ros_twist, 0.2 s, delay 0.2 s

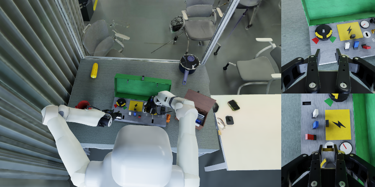R 470 -43 124, 5 44 -90, 99 -12 -1, 28. L 405 166 184, 59 -16 -79, -25 -97 0, 38. Camera -22 -19 1273, 47 2 -88, 5 -100 1

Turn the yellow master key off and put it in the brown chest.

right_twist: {linear: {x: -0.019, y: -0.099, z: 0.065}, angular: {x: -0.02, y: 0.02, z: -0.71}}
right_gripper: {position: 0.000}
left_twist: {linear: {x: 0.000, y: 0.001, z: -0.001}, angular: {x: 0.00, y: 0.00, z: 0.00}}
left_gripper: {position: 0.039}
